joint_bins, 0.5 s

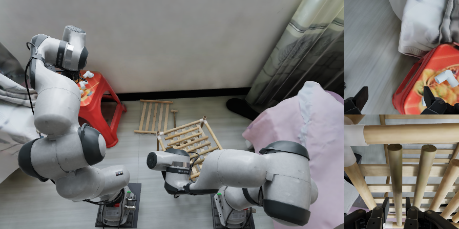R joints 32 -14 44 -152 -14 112 -32, 155 -85 326, 23 -54 -81, 92 38 1, 30. L joints 19 -12 -5 -111 27 90 -108, 411 563 616, -25 43 -87, 87 50 0, 89. Camera -170 26 1345, 54 0 -84, 2 -100 2

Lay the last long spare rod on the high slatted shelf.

136 75 100 115 138 105 83 200 128 128 128 128 128 128 128 255
